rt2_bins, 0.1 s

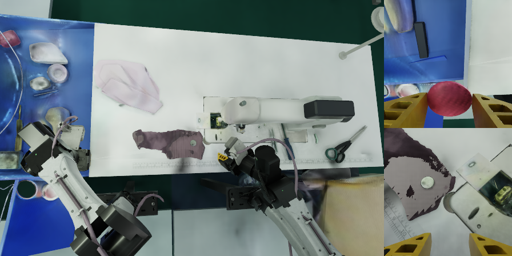R 172 -103 73, 46 52 -72, 74 -67 -1, 33. L 154 380 73, -3 -3 -100, -5 -100 3, 38. Camera 147 197 936, 12 -21 -97, -2 -98 21

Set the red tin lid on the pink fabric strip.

0 128 128 128 128 128 128 166 131 123 129 128 128 128 170
